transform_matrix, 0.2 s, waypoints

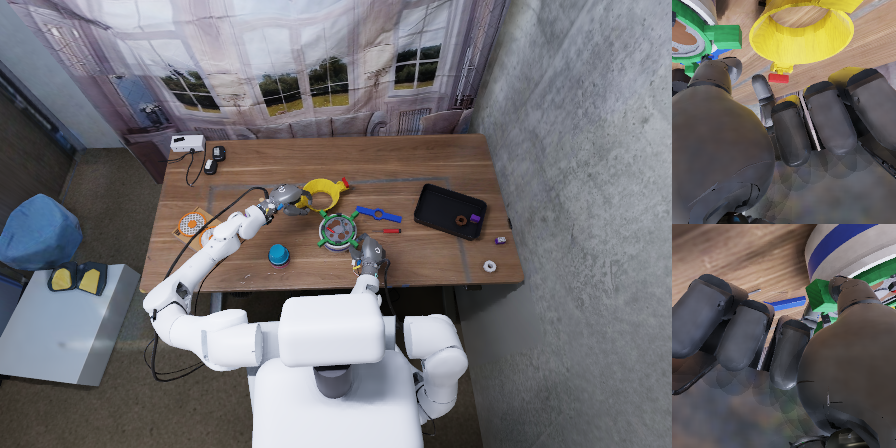R 424 -90 90, 44 38 -82, -67 74 -1, 13, tips -45 -155 228, -45 -176 229, -17 -148 130, 6 -146 128, 25 -145 122. L 556 70 152, 7 -39 -92, 97 -20 16, 14, tips -74 153 216, -76 176 217, -37 148 124, -17 150 123, 3 155 118. Camera -130 -5 1335, 46 -2 -89, -5 -100 -1
right matrix: -0.604 -0.667 0.435 0.424 -0.550 0.745 0.378 -0.090 -0.576 -0.011 -0.817 0.090; gripper: 0.013; thumb: -0.045 -0.155 0.228; index: -0.045 -0.176 0.229; middle: -0.017 -0.148 0.130; ring: 0.006 -0.146 0.128; little: 0.025 -0.145 0.122
left matrix: 0.243 0.967 0.069 0.556 0.898 -0.198 -0.392 0.070 -0.366 0.158 -0.917 0.152; gripper: 0.014; thumb: -0.074 0.153 0.216; index: -0.076 0.176 0.217; middle: -0.037 0.148 0.124; ring: -0.017 0.150 0.123; little: 0.003 0.155 0.118

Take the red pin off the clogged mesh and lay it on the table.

right matrix: -0.604 -0.668 0.435 0.424 -0.551 0.744 0.377 -0.090 -0.575 -0.012 -0.818 0.090; gripper: 0.000; thumb: -0.046 -0.155 0.228; index: -0.045 -0.175 0.229
left matrix: 0.447 0.893 0.046 0.530 0.877 -0.428 -0.217 0.039 -0.174 0.137 -0.975 0.150
